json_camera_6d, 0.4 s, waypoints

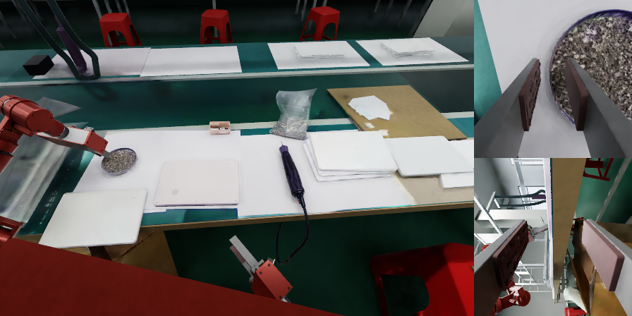R -4 238 614, -63 -58 52, 0 66 75, 46. L -464 -15 781, 9 32 94, 97 19 -16, 20. Base. Head 11 49. Camera 612, 0 -66 -75
{"right": {"position": [-0.004, 0.238, 0.614], "rotation": [0.779, -0.466, 0.419, -0.004, 0.665, 0.747], "gripper": 0.046}, "left": {"position": [-0.464, -0.015, 0.781], "rotation": [0.231, -0.928, 0.293, 0.968, 0.190, -0.161], "gripper": 0.020}, "base": [0.000, 0.000, 0.000], "head": [0.190, 0.850]}

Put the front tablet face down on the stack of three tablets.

{"right": {"position": [-0.005, 0.238, 0.614], "rotation": [0.778, -0.466, 0.421, -0.004, 0.667, 0.745], "gripper": 0.046}, "left": {"position": [-0.394, -0.028, 0.766], "rotation": [0.183, -0.914, 0.362, 0.981, 0.145, -0.129], "gripper": 0.062}, "base": [0.000, 0.000, 0.000], "head": [0.189, 0.849]}
